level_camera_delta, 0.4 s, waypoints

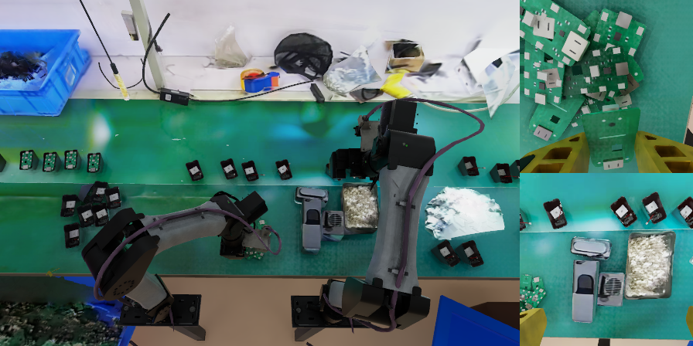R 241 606 407, -2 89 46, 100 2 1, 94. L -59 871 306, 5 100 3, -3 4 -100, 30. Camera 918, 1 84 54, 100 -1 0

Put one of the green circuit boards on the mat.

L421484550485410512495
